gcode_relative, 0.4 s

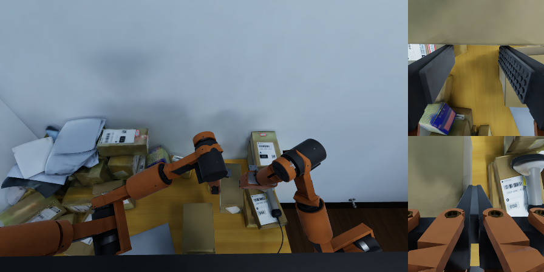R 389 -154 292, 37 4 -93, -5 -100 -6, 0. L 406 -56 288, 20 -16 -97, -98 7 -21, 48. Base. Camera 59 1 936, 66 -1 -75, -1 -100 0

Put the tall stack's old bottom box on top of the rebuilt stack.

T1 G91 G1 X-15.3 Y17.5 Z-0.1 A0.0 B0.1 C0.5 S0.0
T2 G91 G1 X-16.4 Y17.6 Z0.3 A0.4 B0.0 C0.6 S48.2
